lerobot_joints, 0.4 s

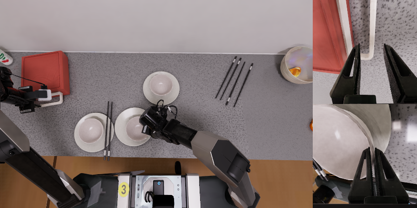R joints 53 124 -87 29 4 68, 255 38 59, 9 35 -93, -23 -90 -36, 5. L joints 30 125 -110 62 -5 109, 372 526 107, 15 3 -99, -97 -19 -15, 33. Camera 151 11 843, 28 0 -96, 1 -100 1
{"right_j1.pos": 53.1, "right_j2.pos": 123.7, "right_j3.pos": -87.1, "right_j4.pos": 28.9, "right_j5.pos": 4.3, "right_j6.pos": 68.1, "right_grip.pos": 5, "left_j1.pos": 29.6, "left_j2.pos": 125.3, "left_j3.pos": -110.4, "left_j4.pos": 61.8, "left_j5.pos": -5.2, "left_j6.pos": 108.8, "left_grip.pos": 35}

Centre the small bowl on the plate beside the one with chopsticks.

{"right_j1.pos": 53.2, "right_j2.pos": 125.6, "right_j3.pos": -95.9, "right_j4.pos": 34.8, "right_j5.pos": 4.4, "right_j6.pos": 68.3, "right_grip.pos": 0, "left_j1.pos": 29.1, "left_j2.pos": 127.2, "left_j3.pos": -99.8, "left_j4.pos": 49.5, "left_j5.pos": -5.0, "left_j6.pos": 108.3, "left_grip.pos": 36}
